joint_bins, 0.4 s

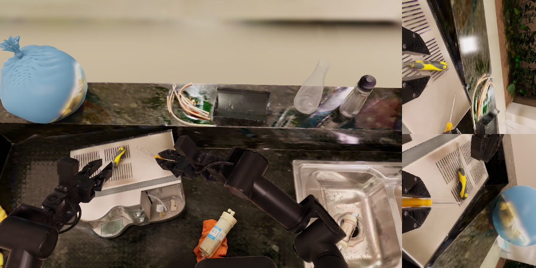R joints -52 -9 51 -98 -41 58 7, 504 210 306, 37 77 -53, 90 -43 0, 14. L joints 24 54 42 -130 67 57 -4, 464 389 329, 79 -24 -56, -28 -96 1, 32. Camera 45 44 1298, 49 3 -87, 3 -100 -2

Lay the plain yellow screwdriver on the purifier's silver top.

119 128 143 146 118 108 124 0 128 128 128 128 128 128 128 81
